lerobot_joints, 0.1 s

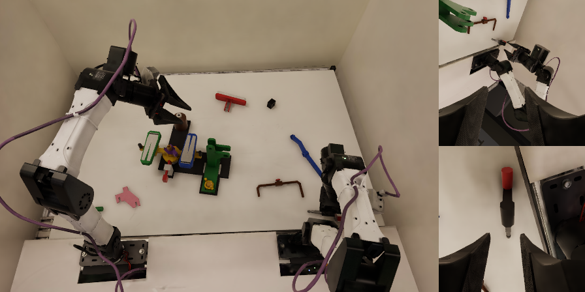R joints -11 56 39 -77 27 99, 100 -372 88, -16 -43 -89, -95 32 1, 36. L joints -17 97 104 -65 45 -54, 306 67 322, 15 -79 -60, 32 -53 78, 46. Camera -169 -24 945, 51 -1 -86, -4 -100 -1
{"right_j1.pos": -11.0, "right_j2.pos": 55.8, "right_j3.pos": 38.5, "right_j4.pos": -77.3, "right_j5.pos": 26.6, "right_j6.pos": 99.0, "right_grip.pos": 44, "left_j1.pos": -17.1, "left_j2.pos": 96.9, "left_j3.pos": 103.9, "left_j4.pos": -64.9, "left_j5.pos": 45.2, "left_j6.pos": -53.9, "left_grip.pos": 55}

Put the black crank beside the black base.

{"right_j1.pos": -11.4, "right_j2.pos": 55.7, "right_j3.pos": 35.8, "right_j4.pos": -72.4, "right_j5.pos": 28.2, "right_j6.pos": 97.5, "right_grip.pos": 43, "left_j1.pos": -17.1, "left_j2.pos": 96.9, "left_j3.pos": 103.9, "left_j4.pos": -64.9, "left_j5.pos": 45.2, "left_j6.pos": -53.9, "left_grip.pos": 56}
